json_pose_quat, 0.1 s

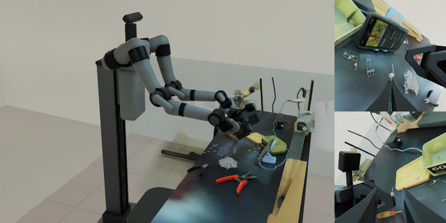R 662 -75 125, 38 91 -19, 53 -38 -76, 30. L 641 -32 92, 56 -78 -30, -38 -55 74, 1. Base. Camera 793 -1804 816, -28 90 -34, 95 30 0
{"right": {"position": [0.662, -0.075, 0.125], "rotation": [0.545, -0.763, -0.114, -0.330], "gripper": 0.030}, "left": {"position": [0.641, -0.032, 0.092], "rotation": [0.471, 0.804, -0.025, 0.361], "gripper": 0.001}, "base": [0.000, 0.000, 0.000]}

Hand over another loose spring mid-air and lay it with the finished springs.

{"right": {"position": [0.648, -0.091, 0.120], "rotation": [0.506, -0.787, -0.148, -0.321], "gripper": 0.031}, "left": {"position": [0.646, -0.029, 0.082], "rotation": [0.412, 0.832, -0.047, 0.369], "gripper": 0.000}}
